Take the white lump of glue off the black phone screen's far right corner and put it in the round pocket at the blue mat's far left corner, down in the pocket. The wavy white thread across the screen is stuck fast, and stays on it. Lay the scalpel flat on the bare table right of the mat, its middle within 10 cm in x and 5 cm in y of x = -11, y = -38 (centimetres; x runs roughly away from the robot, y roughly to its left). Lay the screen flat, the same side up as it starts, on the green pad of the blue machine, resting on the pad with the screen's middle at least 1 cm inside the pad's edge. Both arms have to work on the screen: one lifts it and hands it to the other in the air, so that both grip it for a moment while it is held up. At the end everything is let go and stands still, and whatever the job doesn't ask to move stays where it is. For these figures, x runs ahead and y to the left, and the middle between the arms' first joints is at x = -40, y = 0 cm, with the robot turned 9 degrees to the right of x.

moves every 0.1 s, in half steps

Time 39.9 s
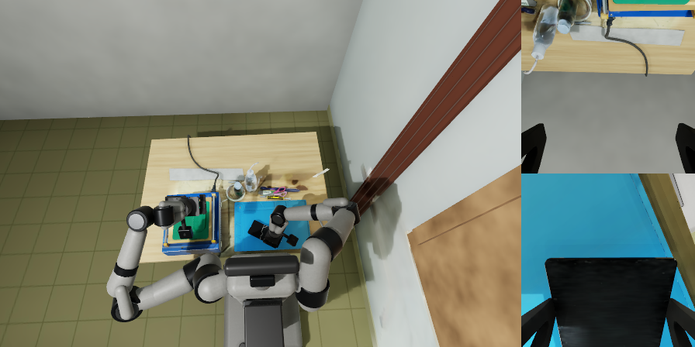C563 R516842338500600500455500411076e573733330 L436741345503582557400505498089e397741260

R501498502
hold
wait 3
R495488503500492500490 L514518502497512503500
R490476508500486500490 L529538501497526505500
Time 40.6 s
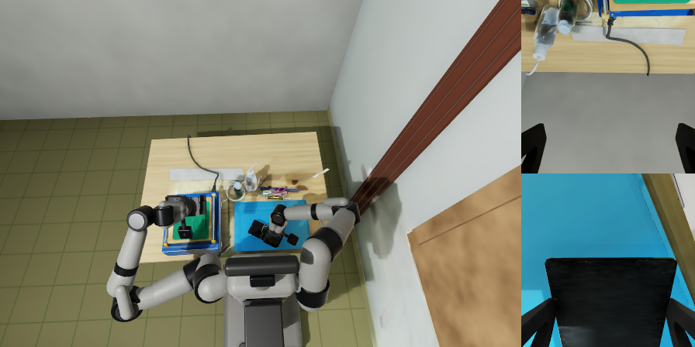C563 R517841339500600500456500410076e573733330 L437741346504582557400505499089e397741260

R485466511500480500490 L539554500494536507500
R482462512500478500490 L542554498494538509500
R479458511499476502490 L541552500494536509500
R481460511500476500490 L541552500494536509500
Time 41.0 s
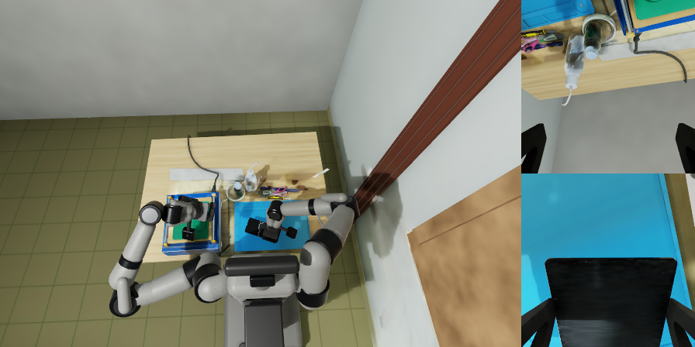C563 R513833342500600500469500405076e571726332 L445754346515585550404501526089e395739264

R483460510500476500490 L542552498494538509500
R481460510500474500490 L542550498496538509500
R483460510498474499490 L542550498496538509500
R482460512501476498490 L539550500496538509500
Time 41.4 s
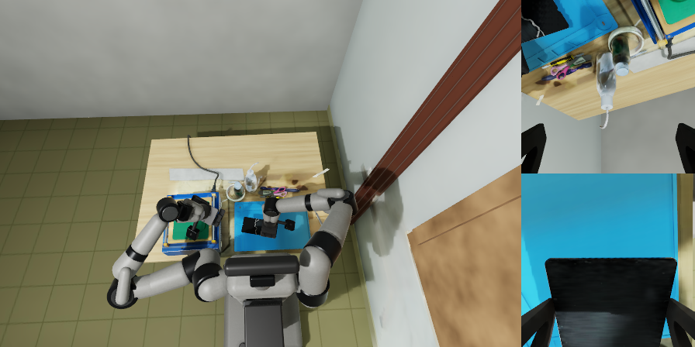C563 R510824345500600500485500401076e567719334 L453765346522588543414497551089e394736270

R483458510501476498490 L539552500494538509500
R482460508500474500490e461438506 L543560495490536508500
R483460510500476500490e455430505 L543562493490536508500
R479456519502476501490 L545558493492538506500
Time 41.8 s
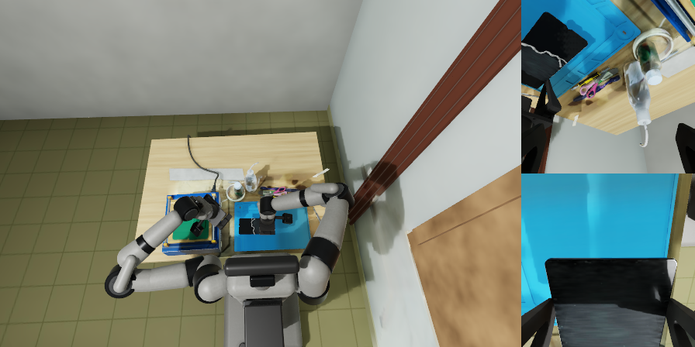C563 R506816346500600499502499400076e561709335 L461775347527591533429495571089e394730277

R487472517502486501490 L545560493492538506500
R497494505500494500490e473470499 L543560493492538508500
R501506496e471472499 L543558493492538508500
L544560491490538508500
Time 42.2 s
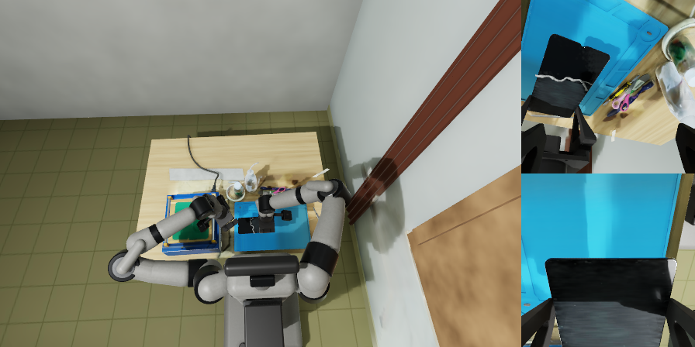C563 R505814347501600499506499400076e557703335 L469786347529593522450495586089e395727288

R495498505 L543558493492538506500
L543556495492538506500
Re478480498 L538550495492534506500e529456578
Re474476497 L532542498494528507500e531450572
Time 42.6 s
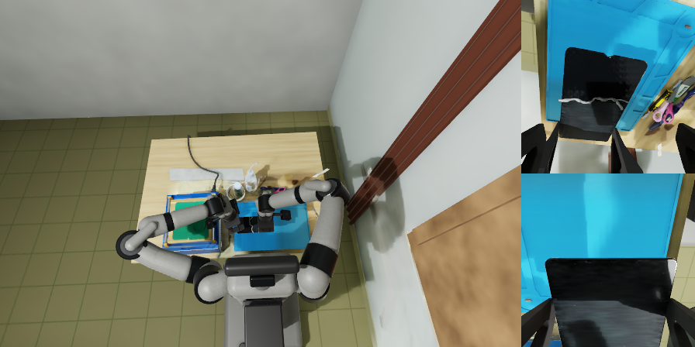C563 R505814347500600499506499400076e555702335 L476797345529595509472499596089e399722302

L524528504498524506500
R499500504 L517512505501516502500
L510516501497510503500e523464533
L512516501498510501500e527456538
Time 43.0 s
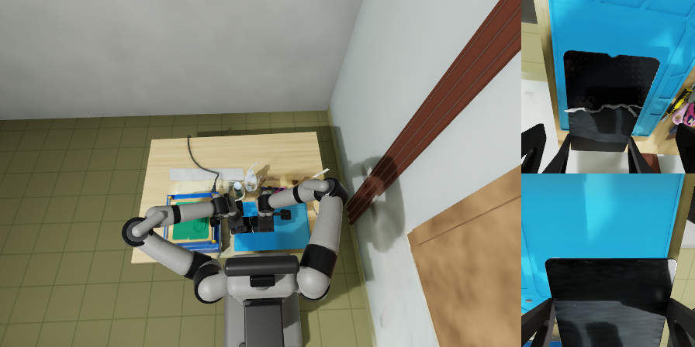C563 R505814347500600499507499400076e553700335 L480801345528596505483500598089e404716310

Re482484497 L512514503499512504500
Re482486497 L509510504501510502500
L507512504499508502500
L506512502498506501500e530458528
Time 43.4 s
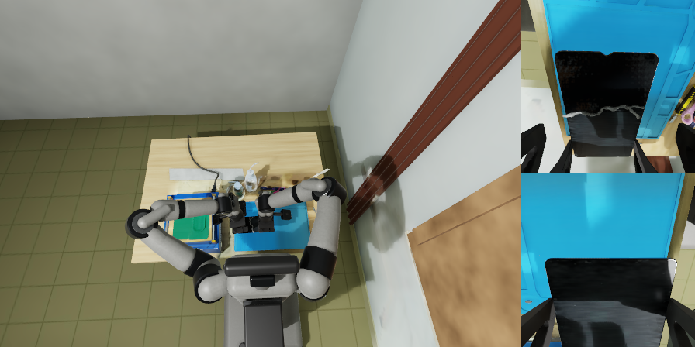C563 R505814347500600499507499400076e552699334 L482804346527596503489500599089e408712315

L508512502498506501500e537450532
L505506503501508504500
L508502502502508501500
L504502501
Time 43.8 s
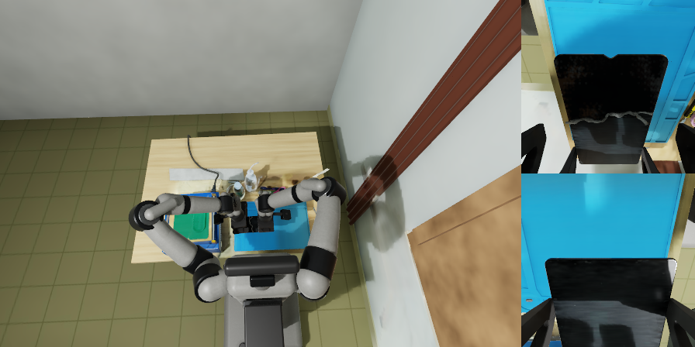C563 R505814347500600499507499400077e551699334 L482805345526597501493501600089e413706319

Le511484507
Le511484507
hold
hold
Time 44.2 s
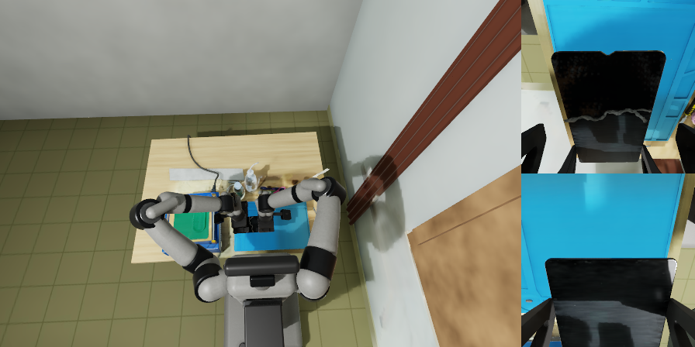C563 R505814347500600499507499400077e551699334 L483805346526596501494501600089e414705319

hold
L496516499
L494526498
L495526497
L501522498e518494517
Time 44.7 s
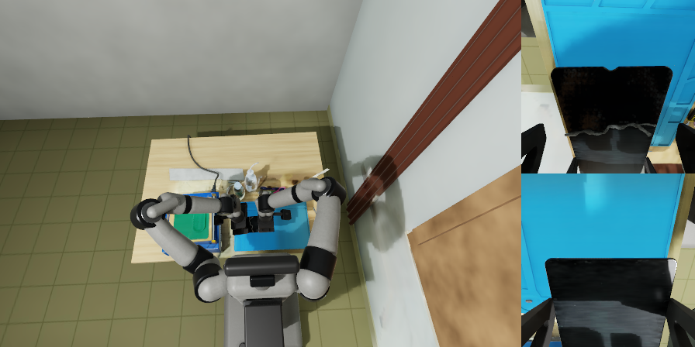C563 R505814347500600499507499400077e551699334 L482809345526596501494501600089e414706320

L503520503e522488518
L501518502
L502512507
L501512504
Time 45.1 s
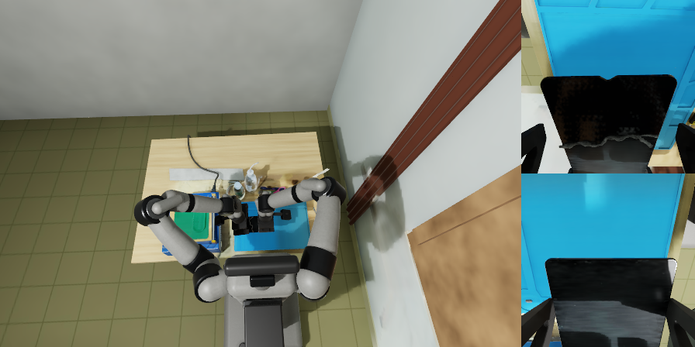C563 R505814347500600499507499400077e551699334 L483811346526597502494500600089e416705322

L502514501
L502516501
L499512502
L499506502e509496506
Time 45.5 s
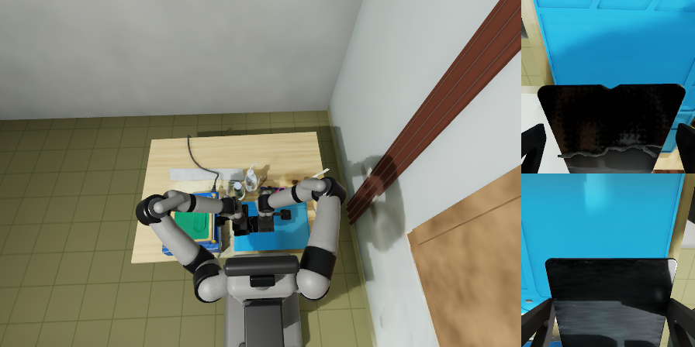C563 R505814347500600499507499400077e551699334 L483814345526596501494501600089e417707323

Le509492506
hold
hold
hold
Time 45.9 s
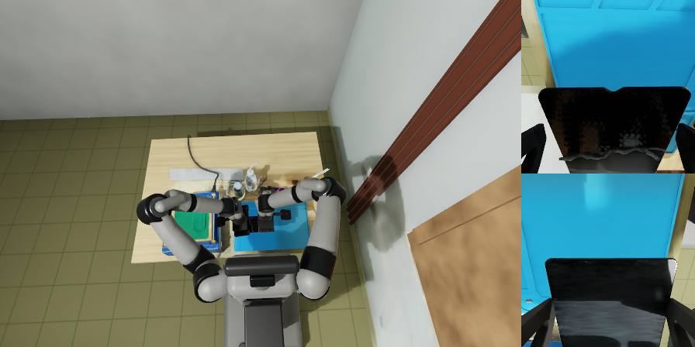C563 R505814347500600499507499400077e551699334 L483814345526596501494501600089e418706324

hold
hold
L499500504
L499500504500500500473
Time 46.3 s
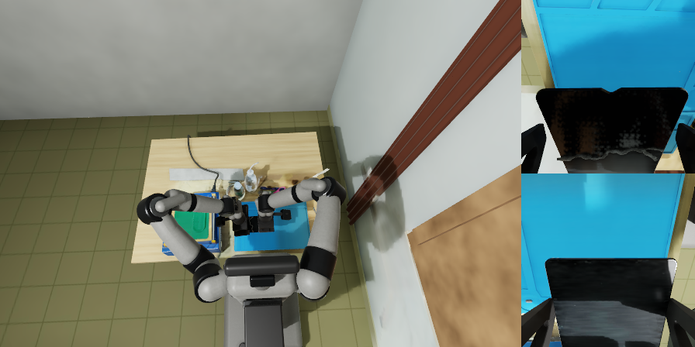C563 R505814347500600499507499400077e551699334 L483814345526596501494501600089e418706324

L499500502500500500473
L500500500500500500485
L500500500500500500487
L500500500500500500487
L500500500500500500487
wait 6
R500500500500500500515
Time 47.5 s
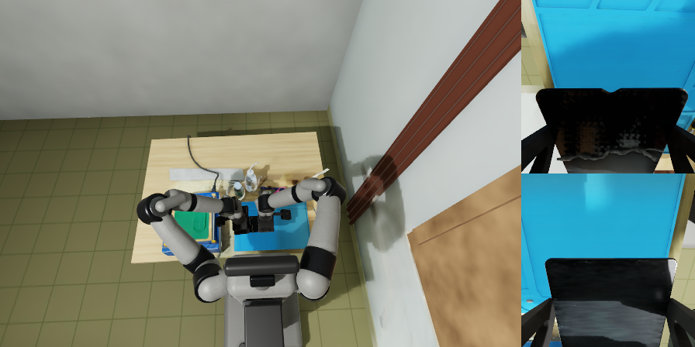C563 R505814347500600499507499400077e551699334 L483814346526596501494501600076e418706324

R500500500500500500515
R500500500500500500512
hold
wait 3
R500486500
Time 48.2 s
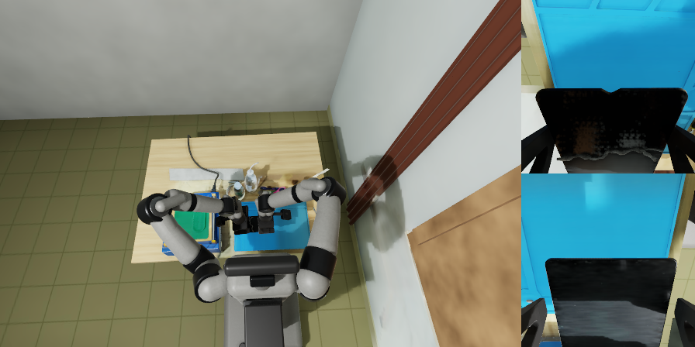C563 R505813347500600500507500400089e552698334 L483814346526596501494501600076e418706324

R500472500
R514450504 L484494500500492500490
R526434503 L468486498500484500490
R525444508502504501500 L469484498500484500490
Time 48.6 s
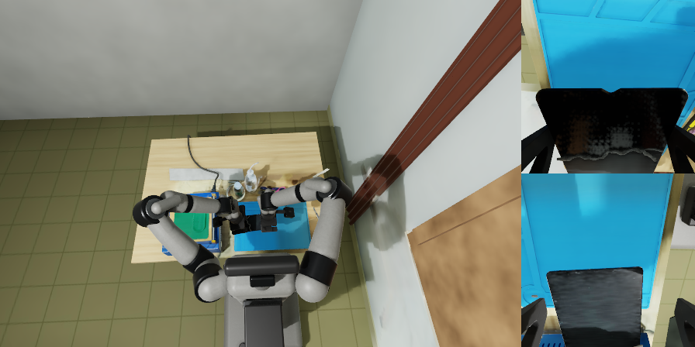C563 R509805347501600499506499400089e554691330 L479813346526596503487501599076e414706321

R537460510502514501500 L470484496500480500490
R552468505499524502500 L464484497500472500490
R551472503499524502500 L467486493500476500490
R560482507500526500500 L470486496501474498490
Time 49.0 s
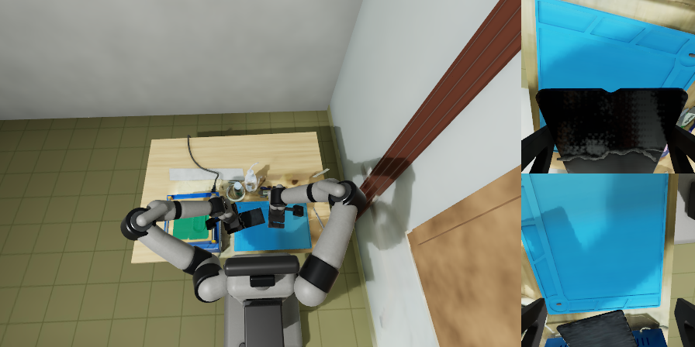C563 R516799349500600500494500400089e561686325 L473810347524597507473499596076e406709313

R567488503500528500500 L466492489499470498490
R558492500500522500500 L470496488499474498490
R530494504502512501500 L468496490499472498490
R503496503e517508496 L457496491498466499490
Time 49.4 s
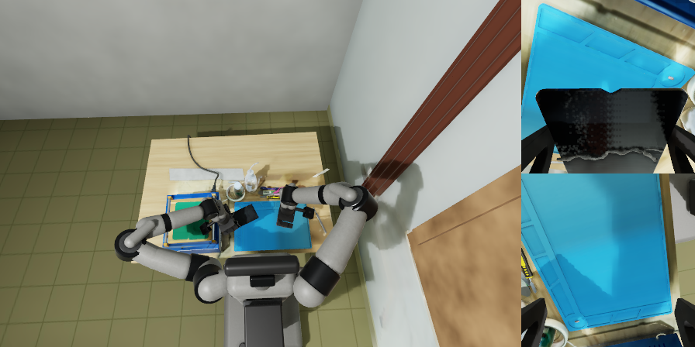C563 R527797349500600499480499402089e567685320 L464808346522597513452500588076e397723298

R494498500e514512502 L448496493499460498490
L448498493501460498490
R504502499 L448500493501460498490
L448502493500462500490
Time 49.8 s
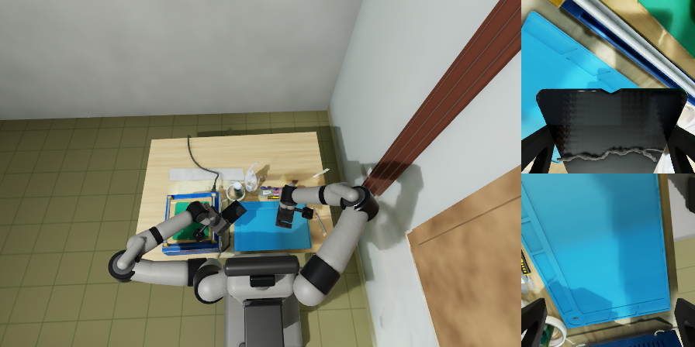C563 R526797349499600499480499402089e568685320 L454808346518597518429500571076e393732284

L448500495500460500490
L448500495501460498490
L443500498501460498490
L443500498500460500490
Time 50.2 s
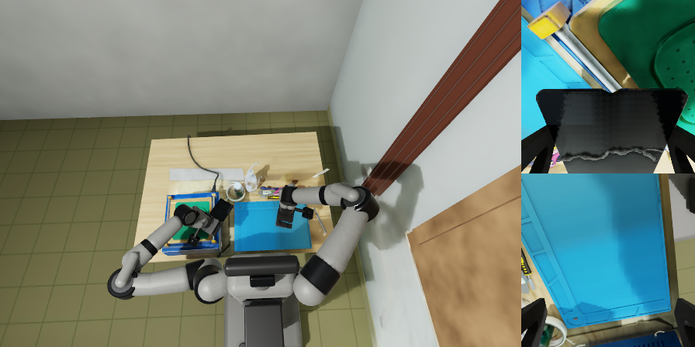C563 R526797349500600500480499402089e569686320 L443809345513597522413500549076e393739273

L443500498500458500490
L443500498500460500490
L443502496500460500490e514550452
Re508508502 L445502496500460500490e518554455
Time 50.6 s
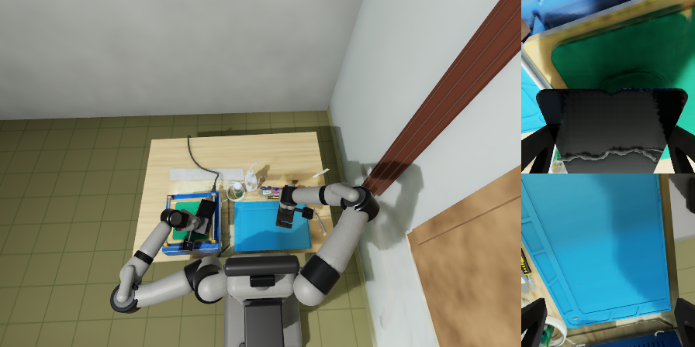C563 R526797349500600500480500402089e569686320 L431811343505597523402500521076e395746264

Re508510502 L456498503505462497490
L455500507504466499490
L465508501502474501490
L480514497501486498490
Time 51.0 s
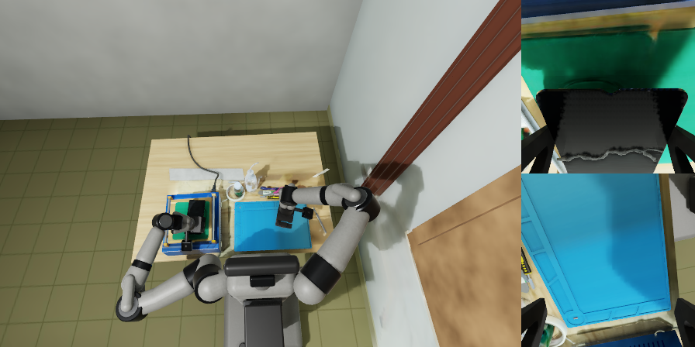C563 R526797349499600500480500402089e570686320 L424811344500597525400499502076e398752258

L486516498501494498490e513530491
L484518500500494500490e514532493
L489512503
L485502509504496501490
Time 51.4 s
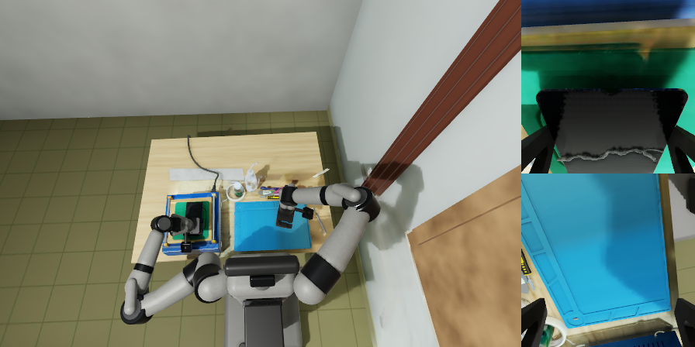C563 R526797349500600499480499402089e570687320 L421815343499597525400500498076e400755257

L489504503
L494510498501496498490
L494512498
L494512498500496500490e511520497
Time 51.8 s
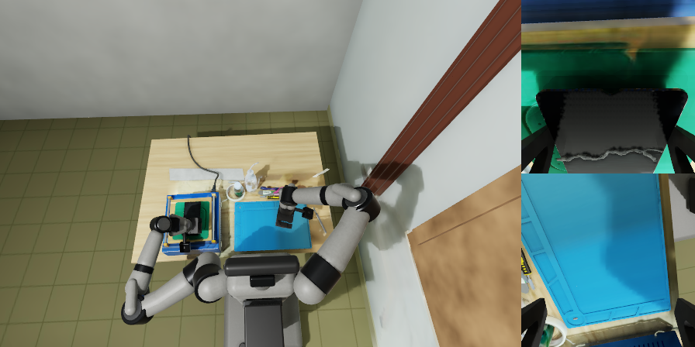C563 R526797349500600500480499402089e570687320 L419816344498597526400499497076e400756256

L496506499e511520497
hold
hold
hold
hold
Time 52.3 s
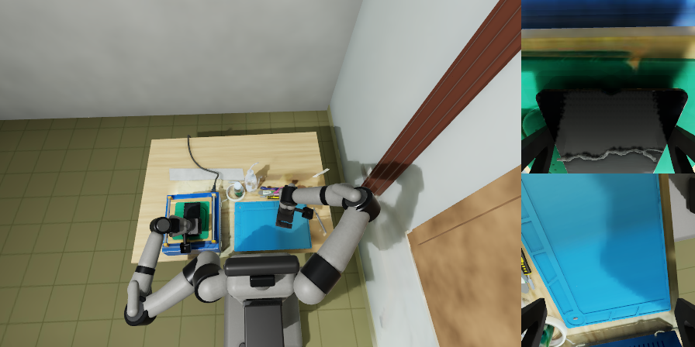C563 R526797349500600500480499402089e570687320 L419817343499597525400500494076e401759256

L500498500500502500515
L500500500500500500515
L501500502500500500512
hold
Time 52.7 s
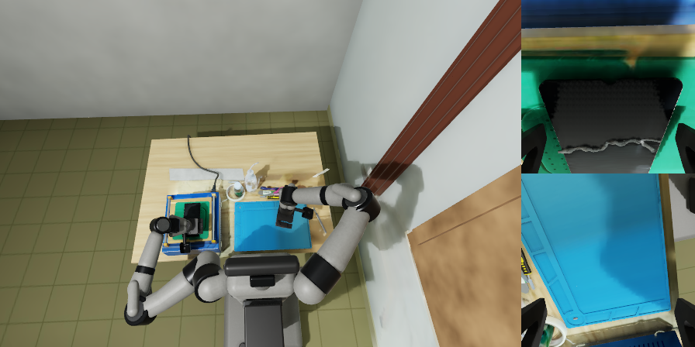C563 R526797349500600500480499402089e570687320 L419817343498597525400500495089e401759256

hold
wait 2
L501492498
L501482498
L501466498
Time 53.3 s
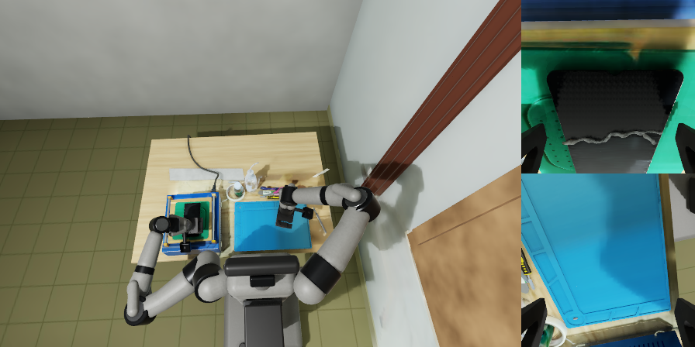C563 R526797349500600500480499402089e570687320 L419815344499597526400500494089e401758256

L499454496
L497442489
L497438479
L499440473
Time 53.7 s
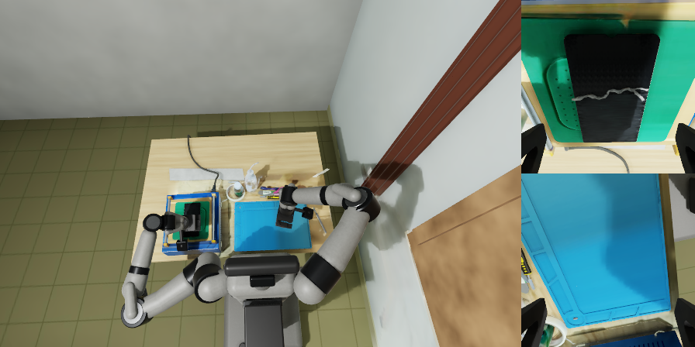C563 R526797349500600500480499402089e570687320 L419801342499596527400500494089e400755255

L500444469
L499472479
L501498490
L500508494
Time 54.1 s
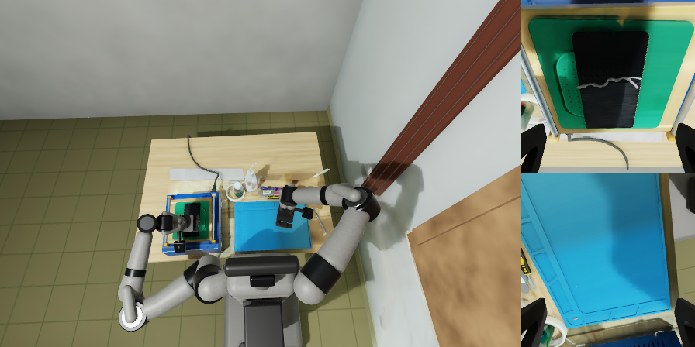C563 R526797349500600500480500402089e570687320 L419794340498596527400500494089e400753253

L499506496
L499504498
L499504498
L499504498e502508501
hold
L502496501
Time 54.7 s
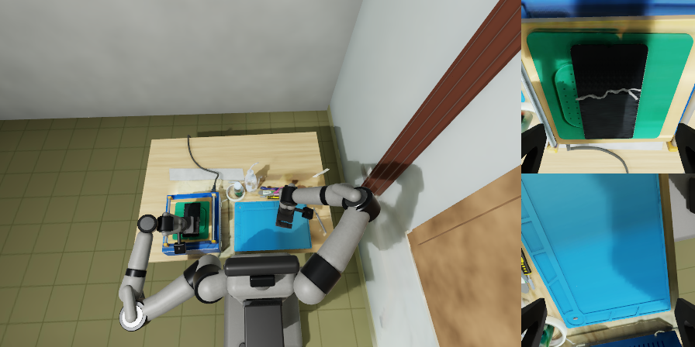C563 R526797349500600500480500402089e570687320 L419797338498597524400500494089e400753253

L501494502
hold
hold
hold
